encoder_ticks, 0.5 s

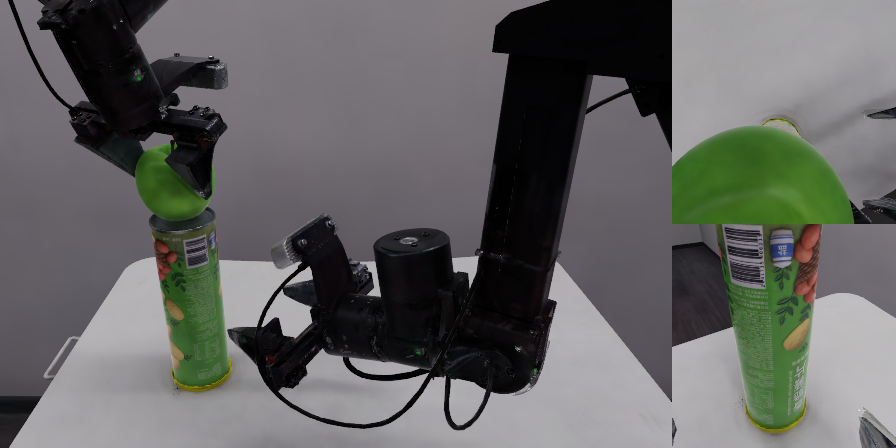R joints 58 121 33 77 0 -2, 248 87 123, 52 82 -21, 84 -54 0, 87. L joints -21 80 69 -55 3 9, 305 181 248, 35 -20 -92, -50 -87 0, 78. Camera -227 28 447, 91 -2 -42, -3 -100 0
2703,3430,2422,2920,2048,2031,87,1812,2955,2835,1423,2082,2152,78

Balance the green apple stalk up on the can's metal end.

2703,3430,2422,2920,2048,2031,88,1813,2953,2825,1435,2083,2153,43
